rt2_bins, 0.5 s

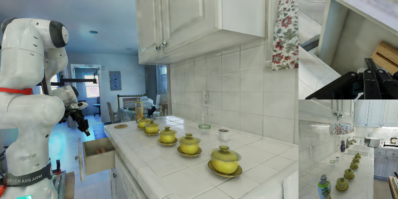R 216 372 -3, 34 -44 -83, -27 80 -54, 0. Camera 149 -623 280, 47 88 -9, 88 -47 -5

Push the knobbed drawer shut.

0 80 134 119 158 143 91 254
